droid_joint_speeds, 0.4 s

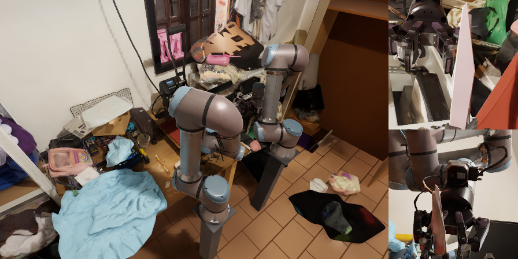R joints 47 -66 126 -37 -45 -92, 334 -177 195, 1 96 27, 24 -27 93, 41. L joints 23 -85 148 -212 -81 -99, 354 -76 191, 49 -71 -50, -33 38 -86, 44. Camera -302 691 1018, 56 -47 -69, -64 -76 0

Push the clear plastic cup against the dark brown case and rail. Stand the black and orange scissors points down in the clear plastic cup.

[-0.09, -0.76, -0.37, -0.01, 0.05, 0.16, 0.52, 0.33, -0.54, 0.16, 0.77, 0.12, 0.32, 0.82]
